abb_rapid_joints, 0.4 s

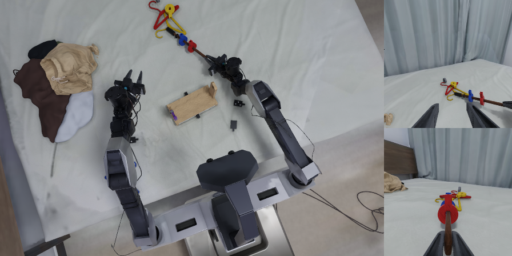R joints 9 156 -109 -48 15 -8, 648 -172 89, 86 42 -29, 44 -90 0, 10. L joints -12 118 -91 -25 -15 9, 597 166 315, 82 -46 -33, -49 -87 0, 35. Camera 173 82 1302, 14 -5 -99, -34 -94 0
T_ROB_R: MoveAbsJ [9.4,156.1,-108.6,-47.6,14.9,-8.1], vmax, fine, tool0;
T_ROB_R: g_MoveTo 9.9;
T_ROB_L: MoveAbsJ [-12.3,118.2,-90.8,-24.5,-14.8,9.3], vmax, fine, tool0;
T_ROB_L: g_MoveTo 35.4;

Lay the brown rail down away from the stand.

T_ROB_R: MoveAbsJ [9.1,157.2,-111.2,-46.3,12.7,-7.5], vmax, fine, tool0;
T_ROB_R: g_MoveTo 6.2;
T_ROB_L: g_MoveTo 36.4;
